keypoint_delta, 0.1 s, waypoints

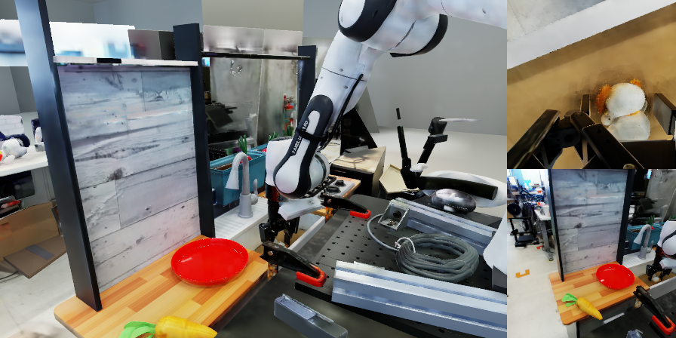R 79 516 859, 0 100 0, -81 0 -59, 62. Camera 440, 0 29 96, 100 0 0

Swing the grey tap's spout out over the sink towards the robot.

R499460500498500497505500502
